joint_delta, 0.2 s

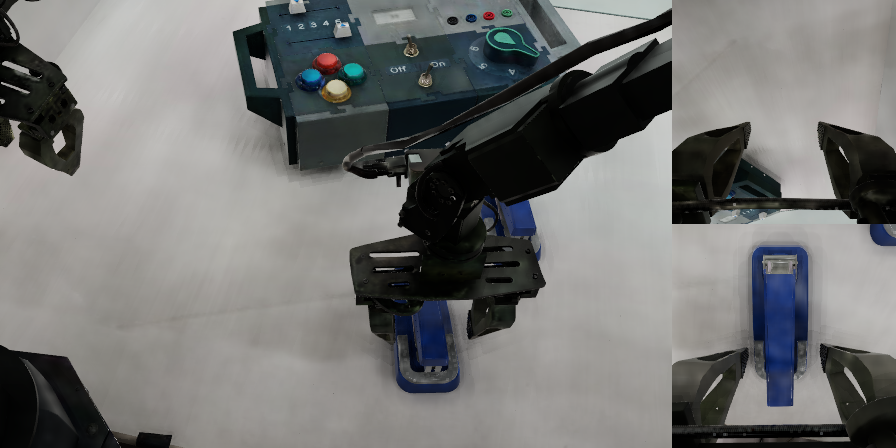R joints 54 20 34 -1 35 46, 188 -18 34, 0 -1 -100, 14 -99 1, 67. L joints 15 -17 50 -8 48 40, 253 338 163, 17 -5 -98, 33 94 2, 68. Camera -104 37 567, 60 7 -80, 11 -99 0

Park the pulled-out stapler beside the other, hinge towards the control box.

R497507493499496500501
